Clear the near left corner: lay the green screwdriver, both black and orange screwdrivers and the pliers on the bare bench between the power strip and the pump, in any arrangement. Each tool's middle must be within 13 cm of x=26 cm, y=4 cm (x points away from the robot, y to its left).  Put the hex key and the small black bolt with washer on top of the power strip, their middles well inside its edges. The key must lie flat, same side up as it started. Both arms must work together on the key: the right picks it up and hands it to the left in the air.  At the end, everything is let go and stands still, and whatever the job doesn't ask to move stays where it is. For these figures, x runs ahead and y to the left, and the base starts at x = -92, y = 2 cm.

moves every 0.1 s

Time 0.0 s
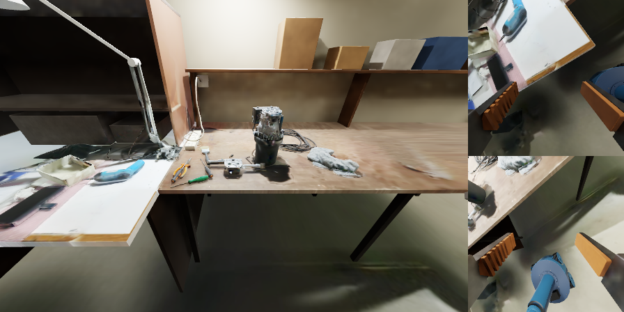C531 R625559300497586551583531453069 L379562300503588548586523454068 E497532

E335585
E335585
E378541
E448507
E489501
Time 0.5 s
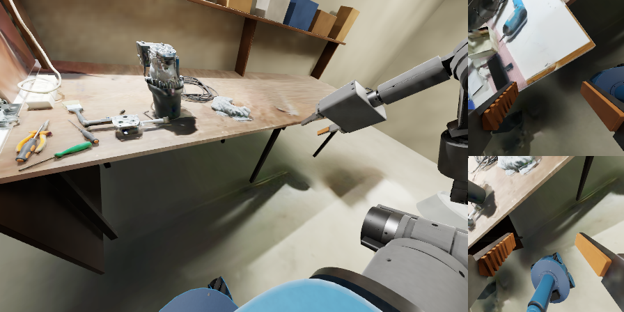C543 R574554350472586543595531502069 L362557225478588543597523504068 E467548

hold
R500500500500500500460 L500500500500500500462
R500500500500500500460 L500500500500500500462
R499500500500500500481 L500500499500500500487
hold
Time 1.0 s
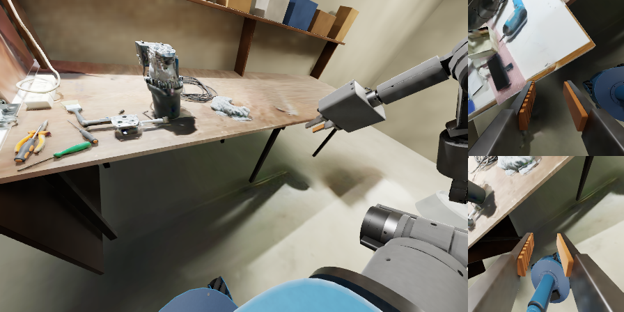C543 R573554350472586543595531502026 L362557225477588543597523504030 E467548

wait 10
R500500501
R499500503499503499500
R496499505497506497500
R494498506496508496500
R491498508495510495500
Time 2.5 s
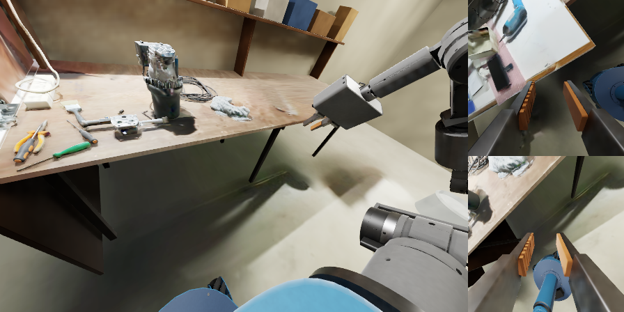C543 R572553353479589541596527490025 L362557225477587543597523504030 E467548

R487499509495511494500
R482500509495513493500
R478501508495515492500
R473503506496515492500
R469505503498515491500
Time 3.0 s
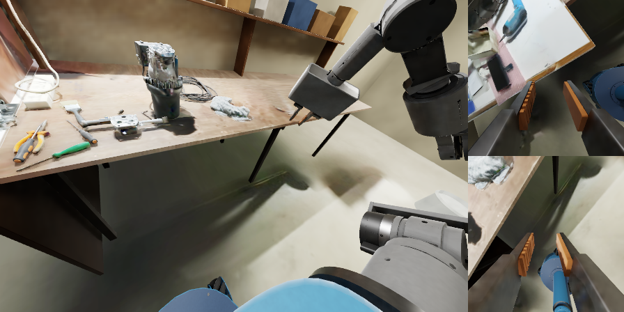C543 R562553357499593536592515465025 L362557225477587543597523504030 E467548

R466508500499516491500
R463511497499516491500
R462514493500515491500
R461516489502514491500
R462517486503513492500
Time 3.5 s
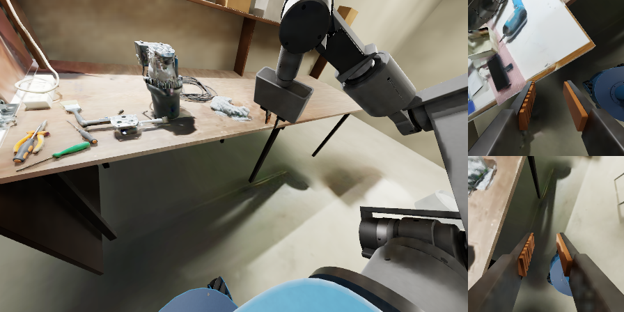C543 R542560354526591532576501435025 L362557224477587543597523504030 E467548

R464518482503512493500
R467518480504511494500
R472517480504509494500
R477515481504507495500
R481513484503506496500
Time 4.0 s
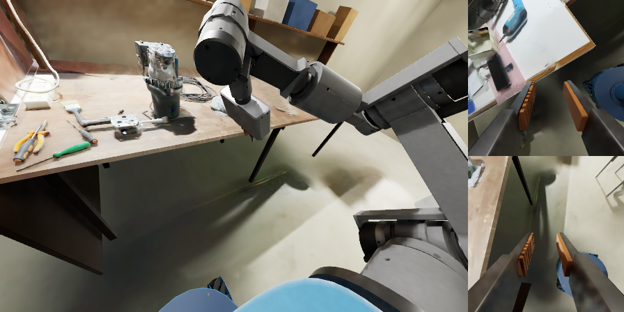C543 R528568345540586532563499423025 L362557224477587543597523504030 E467548

R486510488502504497500
R492506492
R498502497
R500500499
hold
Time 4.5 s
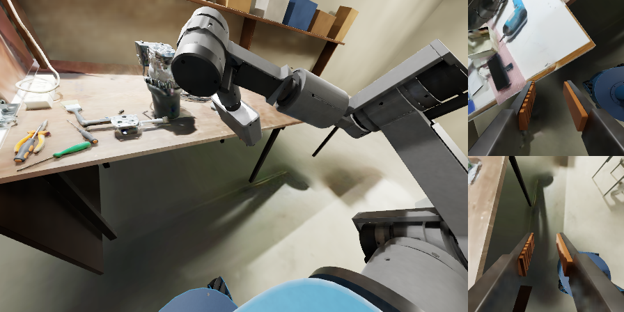C543 R524571341543584532560499420025 L362557224477587543597523504030 E467548

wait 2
B505500504
B510500509
B515499513
B518499515
B519499516
B519499516
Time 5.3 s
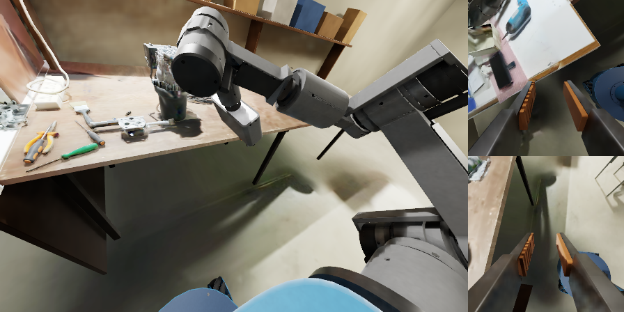C543 R524572345543584533561499421025 L363558227477587543597523505030 E467548

B519499516
B518499517
B518498517
B518498517
B518498517
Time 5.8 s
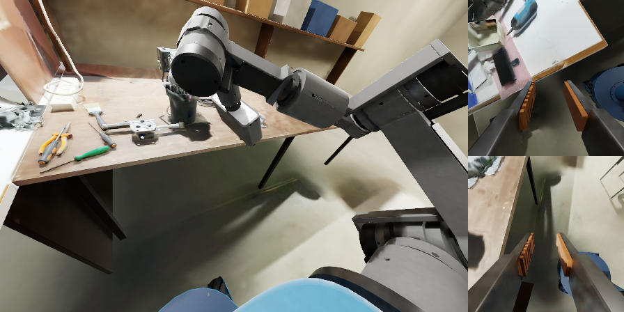C543 R526574344543584533561499421025 L364560226477587543597523505030 E467548

B519498516
B519499516
B519499516
B518499516
B518499516
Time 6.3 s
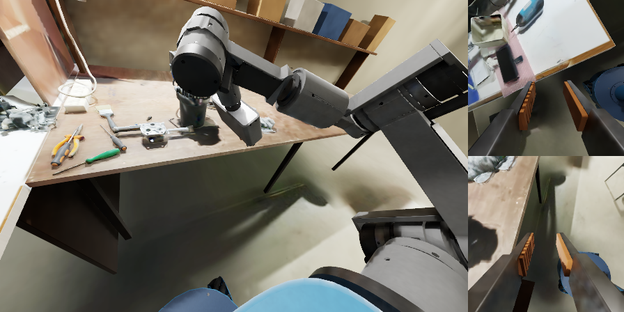C542 R527573341544584532560499420025 L364560226478587543597523504030 E467548

B518499517
B518499517
B519500517
B519500516
B519500516
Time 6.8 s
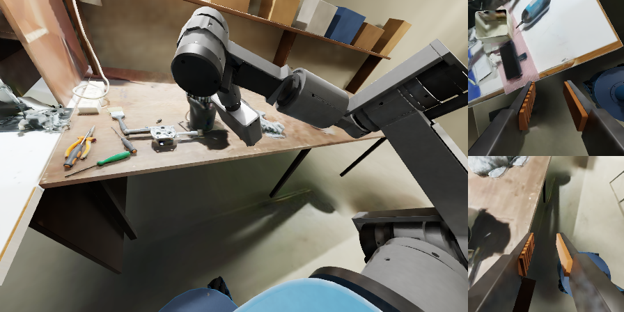C543 R527576345543584533561499421025 L366562226477587543597523505030 E467548

B519500516
B518500517
B518500517
B518500517
B518500516
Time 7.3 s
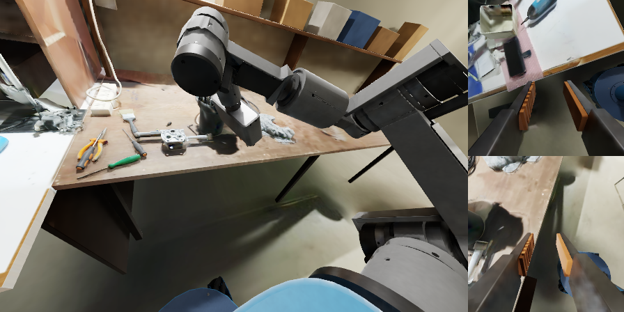C543 R525573344543584533561499421025 L364559225477587543597523505030 E467548

B519500516
B519500516
B519500516
B519500517
B519500517
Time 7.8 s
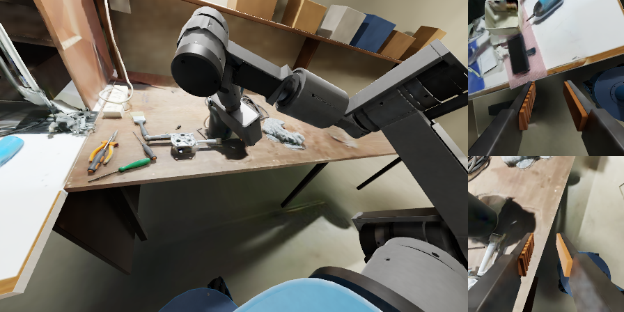C543 R526573346543584533561499421025 L365559227477587543597523505030 E467548

B519500517
B518500517
B518500516
B518500516
B519499516
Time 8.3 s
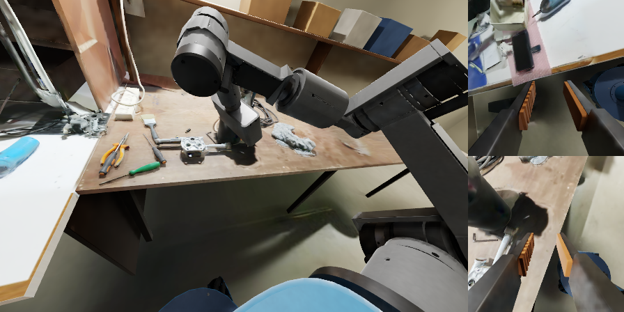C543 R527575346543584533562499421025 L367562227477587543597523506030 E467548

B519499516
B519499517
B519500517
B519500517
B519500516
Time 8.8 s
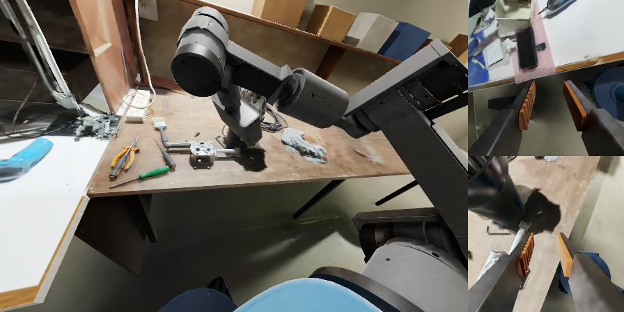C543 R521571346543584533562499421025 L361557227477587543597523506030 E467548

B519500516
B518500516
B518500517
B518500517
B519500517
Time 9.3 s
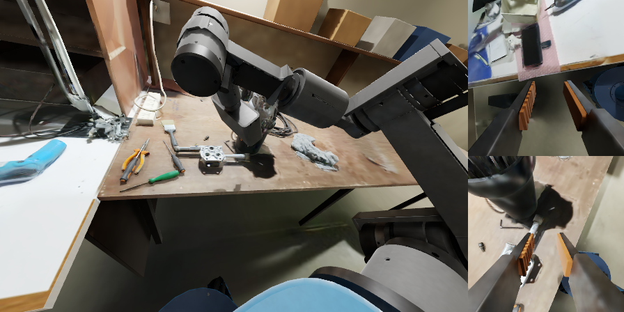C543 R526570341544584532560499420025 L364557225478587543597523504030 E467548

B519500517
B519500516
B519500516
B519499516
B519499516
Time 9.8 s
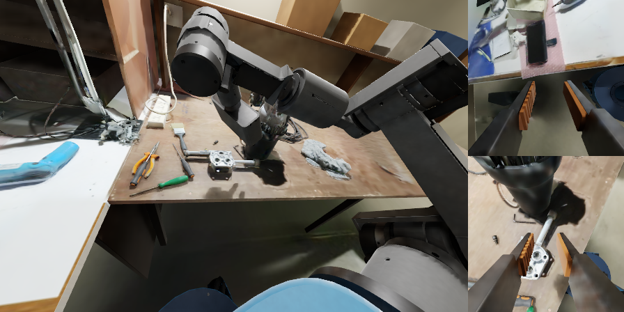C543 R524574345543584532561499421025 L363560228477587543597523505030 E467548

B519499517
B518500517
B518500517
B513500512
B509500507
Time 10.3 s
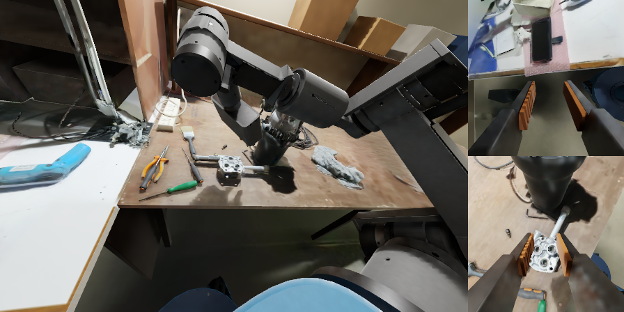C543 R527572345543584532561499421025 L366558227477587543597523505030 E467548

hold
hold
hold
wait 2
R501511515500501501500
R507538546
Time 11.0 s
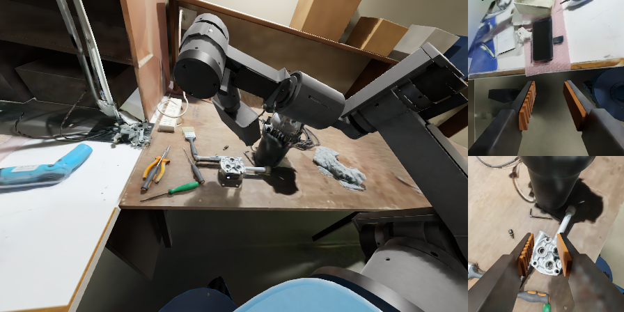C543 R527573346543584532560500420025 L366558227477587543597523505030 E467548

R518560567
R521552555500501499500
R512524524
R503505504
hold
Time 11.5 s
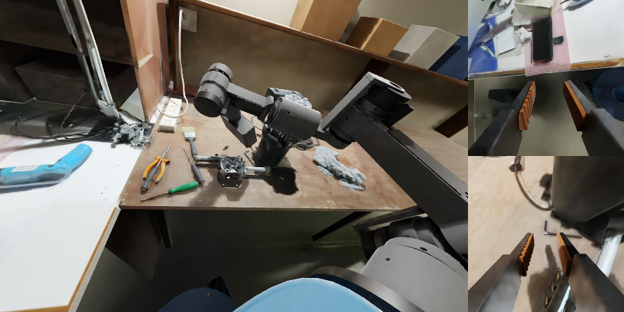C543 R534592367544584532560499420025 L366558227477587543597523505030 E467548

hold
hold
R506511506501503499500
R520532516503508496500
R524537516503508495500
R513520507501504498500
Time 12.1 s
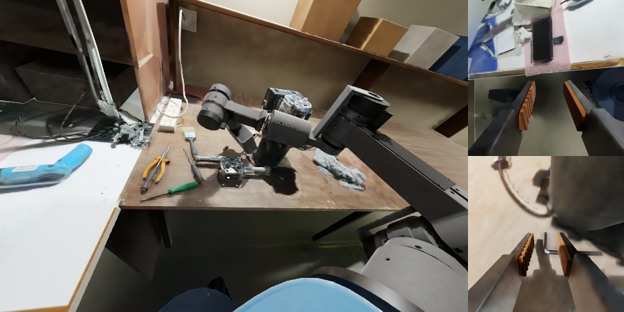C543 R540602371550581531553499415025 L366558227477587543597523505030 E467548

R503504502
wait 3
R500501500
R501502500
R501502501
R501502501
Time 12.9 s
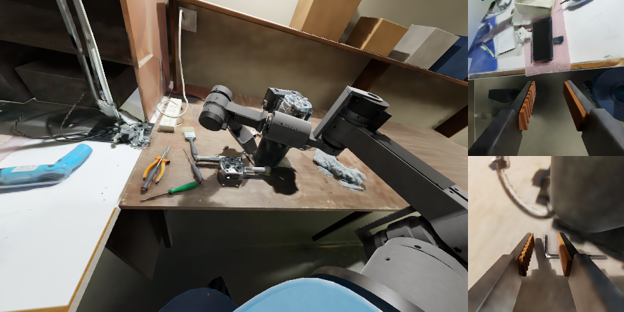C543 R541603372550581530552500415025 L366558227477587543597523505030 E467548

R501502501
R501502501
R501502501
R501503500
R501502500
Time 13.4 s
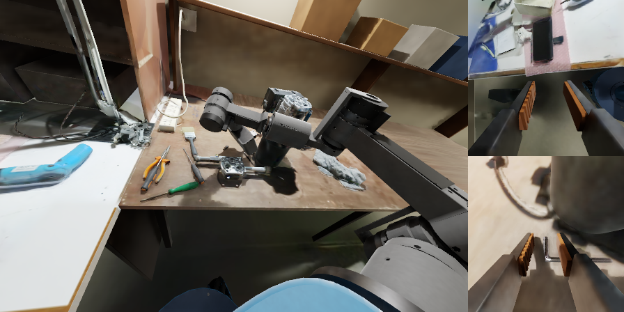C543 R541604372550581530552500415025 L366558227477587543597523505030 E467548

R501502500
R500502500
R500502500
R500502500
R500503501
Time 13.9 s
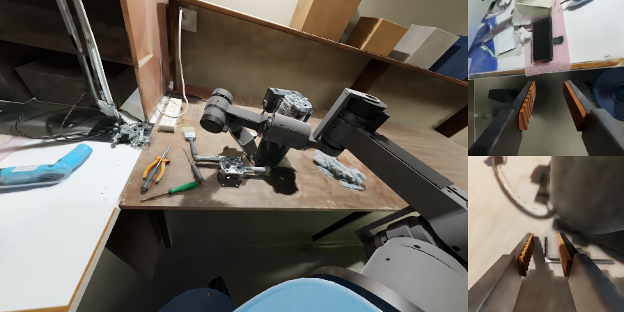C543 R542605372550581531553500415025 L366558227477587543597523505030 E467548

R500503501
R500500500
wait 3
R500501500500500500493
R500501500500500500493
R500501500500500500480
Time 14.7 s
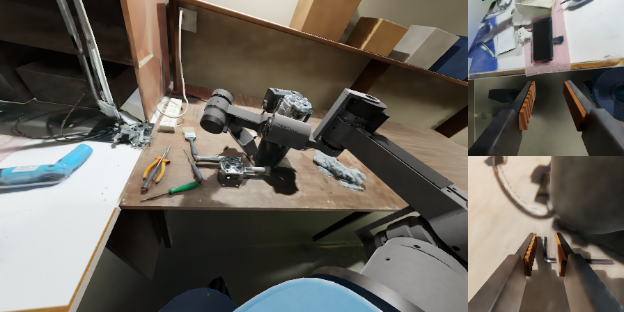C543 R542605372550581531553499415012 L366558227477587543597523505030 E467548

R499501500500500500482
hold
hold
hold
R494501501
R488500501
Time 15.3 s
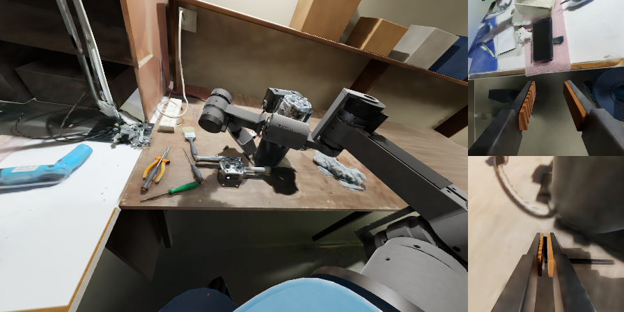C543 R540605373550581530552500415004 L366558227477587543597523505030 E467548

R485500500
R485500500
R485499501
R485499501
R487500500
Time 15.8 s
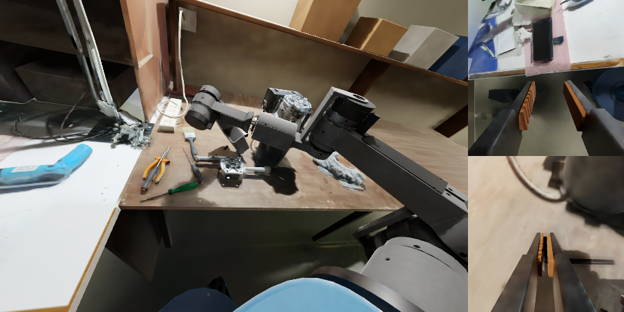C543 R533605373550581530552500415004 L366558227477587543597523505030 E467548

R493501499497500505514
R497502499493500511510
R500503500492500513500
R501502501492500513500
R501502501492500512500
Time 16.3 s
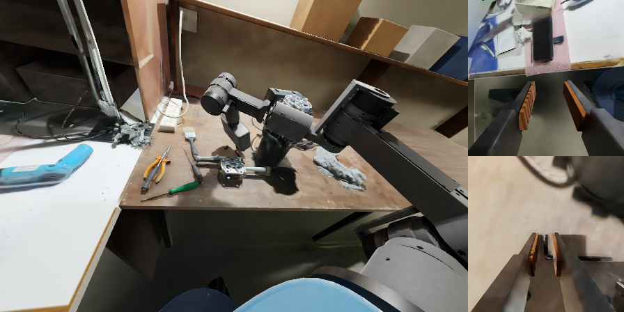C543 R531606373533592520553500415014 L366558227477587543597523505030 E467548

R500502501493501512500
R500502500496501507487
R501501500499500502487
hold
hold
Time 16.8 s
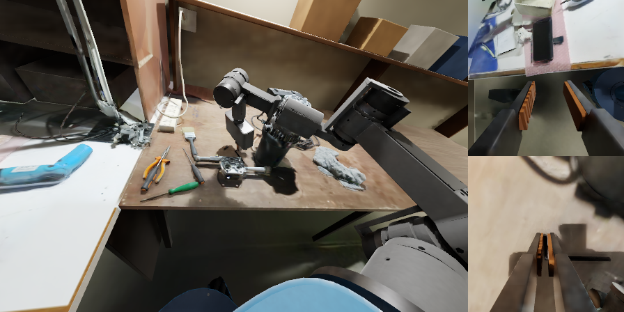C543 R532606373525596516553500415005 L366558227477587543597523505030 E467548

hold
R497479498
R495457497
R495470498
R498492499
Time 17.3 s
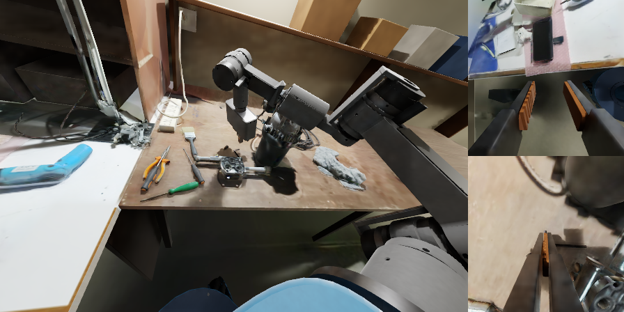C543 R530595373525596516552501415000 L366558227477587543597523505030 E467548

hold
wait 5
R500501500500500500520
R500502500500500501520
R500503500499500501507
R500503501
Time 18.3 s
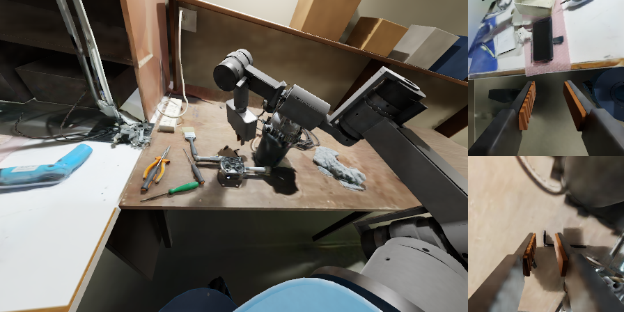C543 R530596372524596515552500415020 L366558227477587543597523505030 E467548

R500503501
R500503500499500501500
R500503500
R500503500
R500503500500500501500
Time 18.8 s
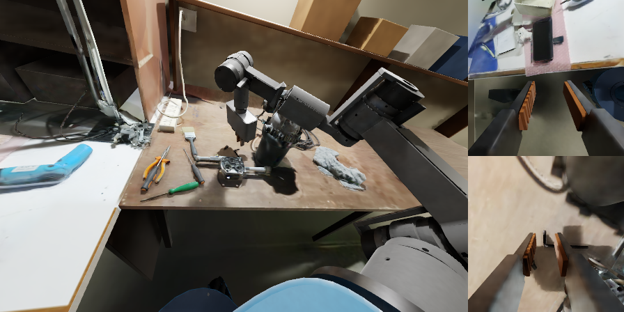C543 R530597373523596514552500415020 L366558227477587543597523505030 E467548

R500502500499500502500
R500502500
R500503500
R500503501
R500503501499500501500
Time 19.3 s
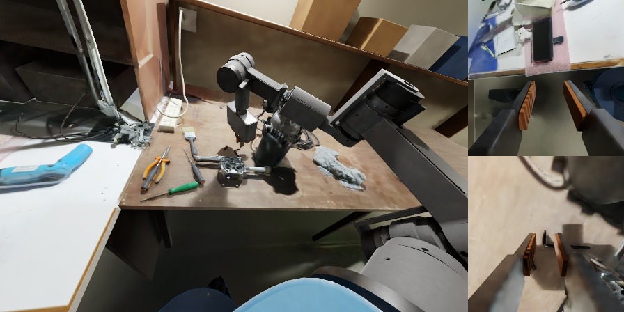C543 R530598373521597513553500415020 L366558227477587543597523505030 E467548

R500503500
R501503500
R500503500499500501500
R500503500
R500503500499500501500
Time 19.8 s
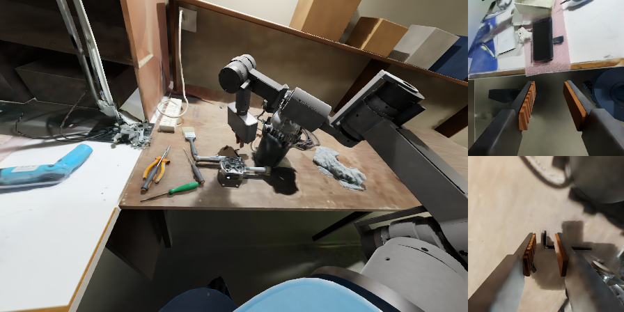C543 R530600373520597512552500415020 L366558227477587543597523505030 E467548

R500503500
R500502500500500501500
R500503501
R500503501499500501500
R500503500
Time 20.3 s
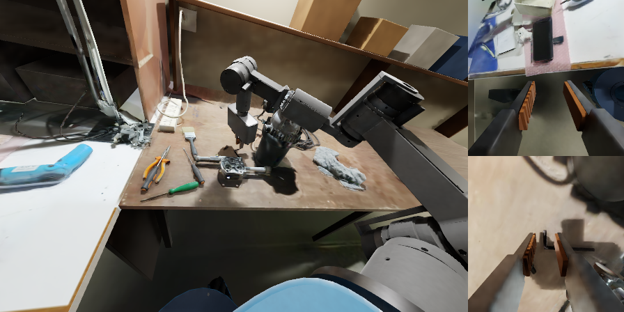C543 R530601373518598511553500415020 L366558227477587543597523505030 E467548

R501503500499500501500
R500503500
R500503500
R500503500499500501500
R500502501
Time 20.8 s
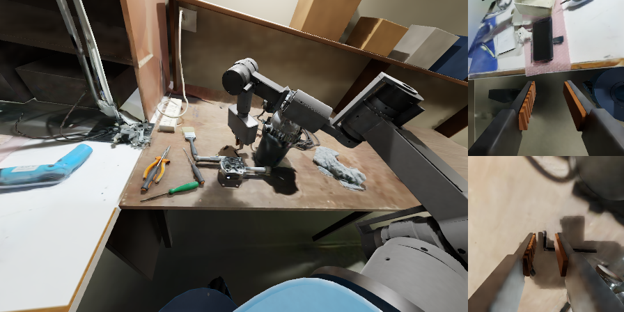C543 R530602373517598510553499415020 L366558227477587543597523505030 E467548

R500502501500500501500
R500503500500500501500
R501503500
R501503500
R500503500
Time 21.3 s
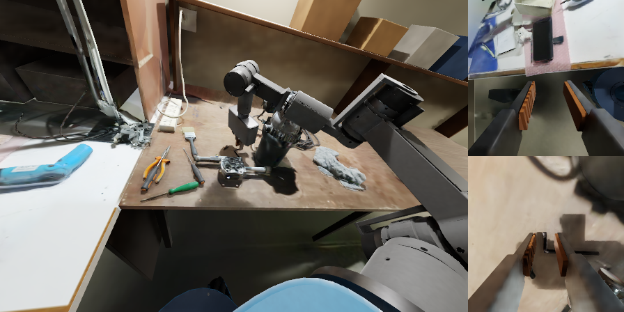C543 R531603373515598509553500415020 L366558227477587543597523505030 E467548

R499503500
R500503500
R500502500
R500502500
R500503500
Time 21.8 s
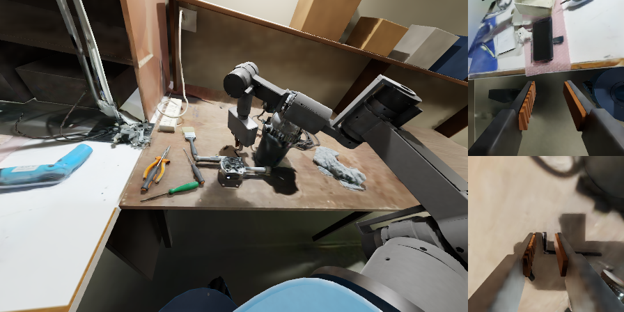C543 R530604373515598509553500415020 L366558227477587543597523505030 E467548

R500503500
R500503500
R500502500
R500502500
R500502500
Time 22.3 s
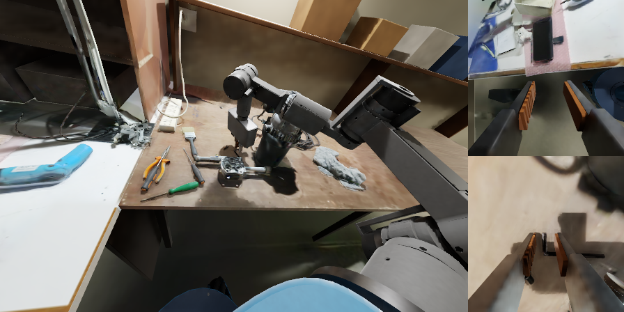C543 R530605373515598509553500415020 L366558227477587543597523505030 E467548

R500503500
R500503501
R500503501
R500503500
hold
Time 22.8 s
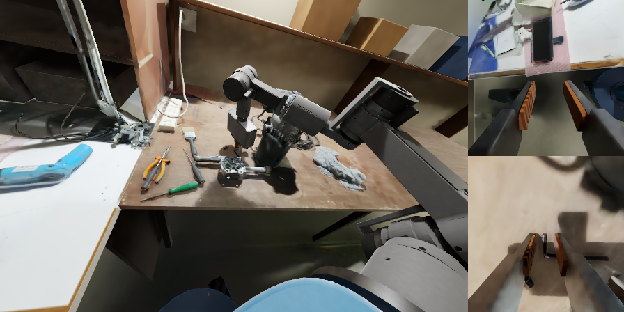C543 R530606373515598509553500415020 L366558227477587543597523505030 E467548

R500500500
hold
R500500500
hold
R500500500500500500495
R500501500500500500495
R500501500500500500483
R500500500500500500485
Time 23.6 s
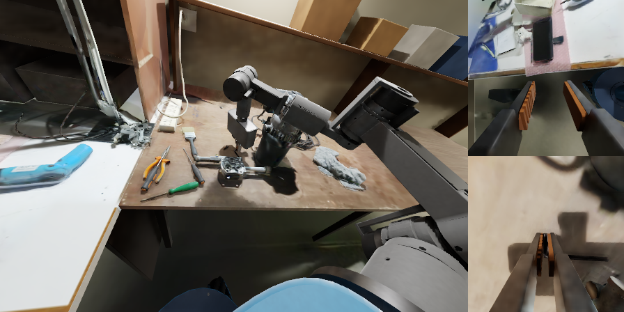C543 R530606373515598509553500415005 L366558227477587543597523505030 E467548

hold
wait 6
R498487499
R496472498
R480464503
R468464509
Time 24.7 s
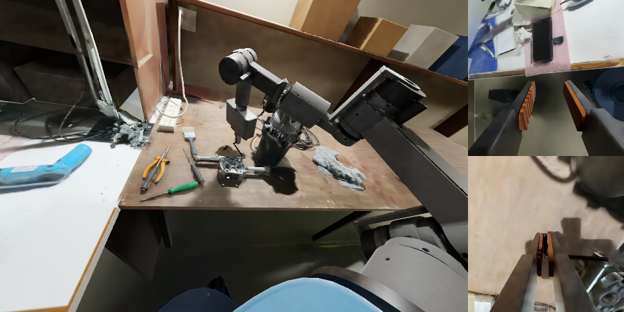C543 R526596374515598509553499415005 L366558227477587543597523505030 E467548

R475478503
R489493497
R498499499
hold
hold
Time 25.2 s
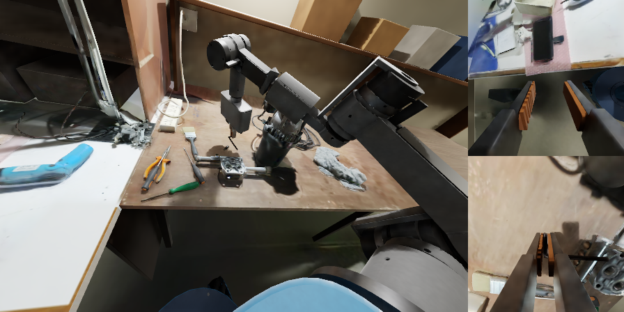C543 R521592374515598509553500415005 L366558227477587543597523505030 E467548

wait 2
R499500500500500501496
R495498499501502502496
R491496498502505503496
R486494497502506504496
R482492495503508505496
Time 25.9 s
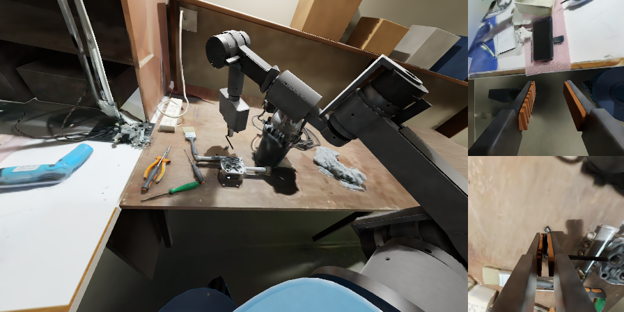C543 R517590373511599511546505411005 L366558227477587543597523505030 E467548

R478490492504510507496
R476488491503511508496
R475487490503512508496
R472486487503513509496
R471485485502514510496
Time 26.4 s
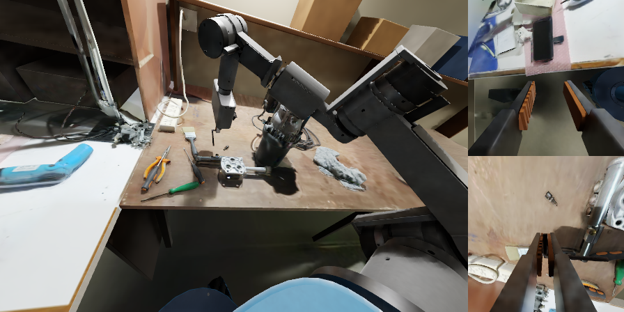C543 R503583368499599516521515403005 L366558227477587543597523505030 E467548

R471485483502514510496
R471485481501514510496
R473484480500514511496
R474484479499515511496
R475485478499514510496
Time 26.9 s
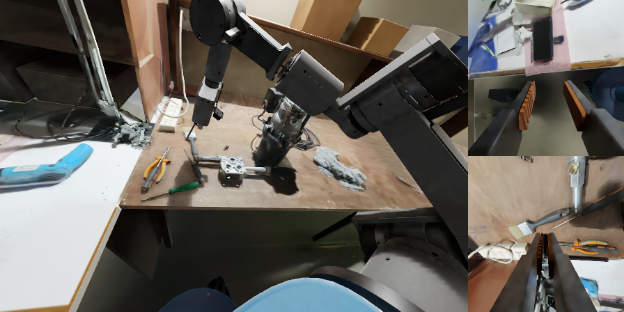C543 R490576358486597518492517402005 L366558227477587543597523505030 E467548

R477487477498513509496
R479488476497513509496
R482489477497512508496
R484490479497510507496
R486491481497510506496
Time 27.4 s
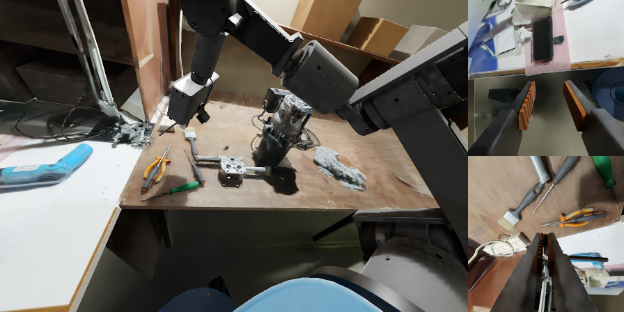C543 R479570346475595518467509406005 L366558227477587543597523505030 E467548

R489493483497508505496
R491495486497506504496
R494496490498505503496
R497498494499503502496
R499500497
